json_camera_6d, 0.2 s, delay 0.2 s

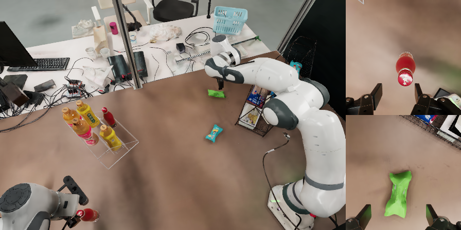R 298 -203 1205, 20 50 84, 6 85 -52, 86. L -400 393 745, -4 55 83, 74 58 -35, 56. Camera 1047, 0 -53 -85
{"right": {"position": [0.298, -0.203, 1.205], "rotation": [0.978, -0.150, -0.141, 0.057, 0.854, -0.516], "gripper": 0.086}, "left": {"position": [-0.400, 0.393, 0.745], "rotation": [0.675, -0.598, 0.432, 0.737, 0.578, -0.350], "gripper": 0.056}}

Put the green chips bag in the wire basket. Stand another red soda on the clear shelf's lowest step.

{"right": {"position": [0.291, -0.195, 1.218], "rotation": [0.980, -0.139, -0.139, 0.045, 0.847, -0.529], "gripper": 0.086}, "left": {"position": [-0.389, 0.389, 0.742], "rotation": [0.682, -0.620, 0.388, 0.731, 0.580, -0.360], "gripper": 0.056}}
